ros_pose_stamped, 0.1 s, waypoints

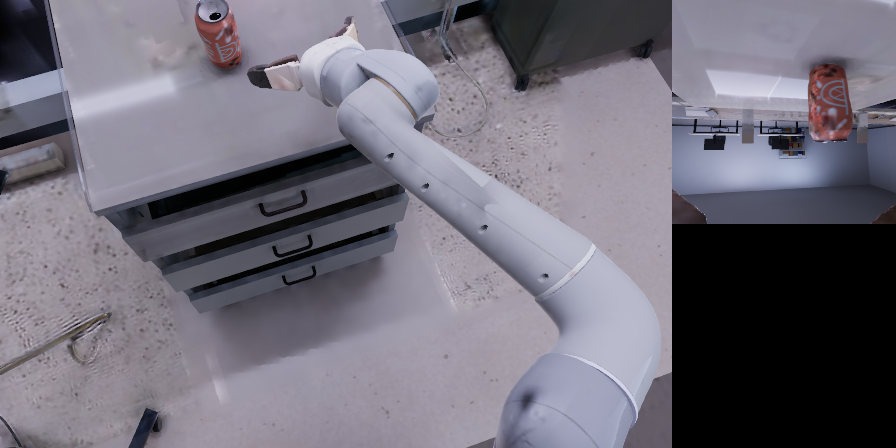R 792 -156 131, 85 16 -51, -18 98 0, 164. Camera 244 3 829, 34 -14 -93, -38 -93 0
pose: {position: {x: 0.7916, y: -0.1559, z: 0.1306}, orientation: {x: -0.079, y: 0.864, z: 0.045, w: 0.495}}
gripper: {position: 0.1636}

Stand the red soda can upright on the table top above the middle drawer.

pose: {position: {x: 0.7910, y: -0.1558, z: 0.1337}, orientation: {x: -0.082, y: 0.861, z: 0.047, w: 0.499}}
gripper: {position: 0.1645}
